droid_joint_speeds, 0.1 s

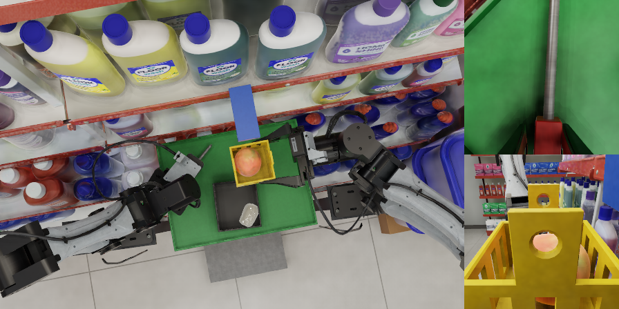R joints 42 40 17 23 -52 0, 95 -48 246, -6 100 0, 100 6 -1, 74. L joints -72 62 16 -20 -14 -26, 101 130 -6, 35 -30 -89, -67 -74 -2, 25. Camera -4 23 1370, 11 -1 -99, -13 -99 0

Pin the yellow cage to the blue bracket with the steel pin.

[0.00, 0.00, 0.00, 0.00, 0.00, 0.00, 0.67, 0.02, -0.02, -0.01, 0.00, 0.01, 0.02, 0.75]
